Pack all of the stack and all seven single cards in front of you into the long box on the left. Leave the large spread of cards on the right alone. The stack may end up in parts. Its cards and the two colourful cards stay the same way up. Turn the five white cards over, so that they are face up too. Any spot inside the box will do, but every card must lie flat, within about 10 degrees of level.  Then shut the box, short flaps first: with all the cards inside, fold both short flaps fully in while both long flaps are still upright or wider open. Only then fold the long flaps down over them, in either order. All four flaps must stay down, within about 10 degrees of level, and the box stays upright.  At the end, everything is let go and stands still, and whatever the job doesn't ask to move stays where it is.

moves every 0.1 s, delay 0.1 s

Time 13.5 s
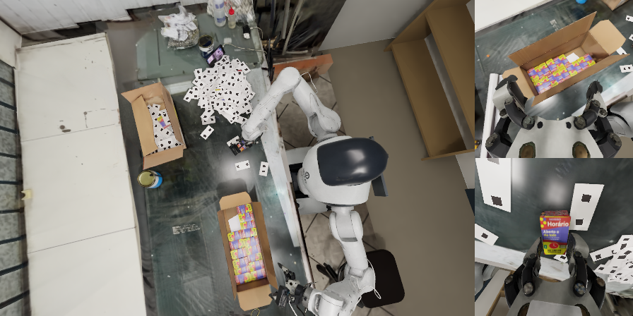C580 R514840329486599494444498583054e567750392 L543762157423560522528502596120e649776152

hold
R503496506
R505492511500501501500
R512494525
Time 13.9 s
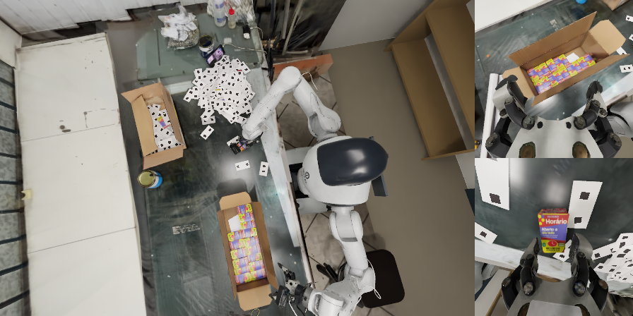C580 R514839331486599494444497583062e570750394 L543762157423560522528502596120e649776152

R518497536499501502500
R518505535
R515510528498501501500
R509515515
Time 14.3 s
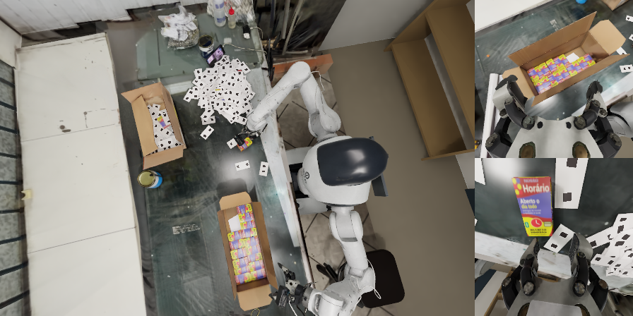C580 R520840344484598493445497584062e582754401 L543762157423560522528502596120e649776152

R503518504
R501515500
R501510500
R500504499
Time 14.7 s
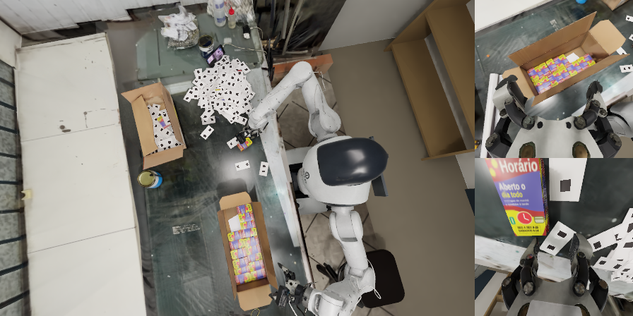C580 R522845346483598492446497584062e586756403 L543762157423560522528502596120e649776152

hold
hold
hold
R496500496
R492500493500499500500
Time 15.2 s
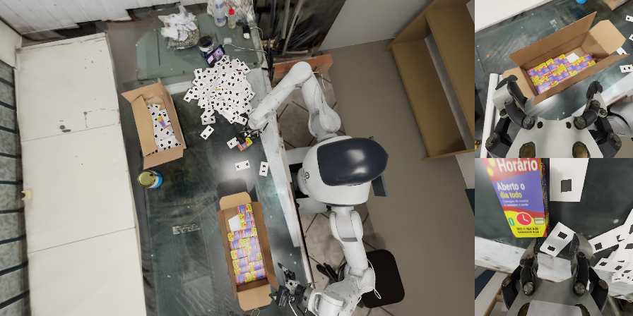C580 R521846346483598492446497584062e584755402 L543762157423560522528502596120e649776152

R488500491
R486500490
R486499490
R488499491
